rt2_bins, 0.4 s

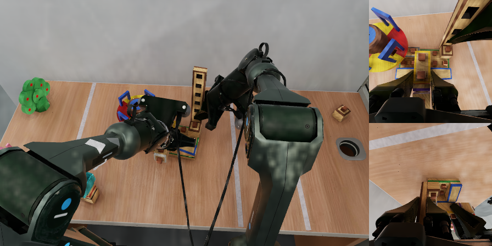R 376 -46 76, 7 52 -85, -99 15 1, 15. L 297 42 68, 49 -8 -87, -15 -99 0, 31. Camera -112 -31 712, 58 3 -81, 6 -100 0

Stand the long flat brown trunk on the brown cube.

0 120 130 129 132 125 136 255 127 129 127 129 129 128 255
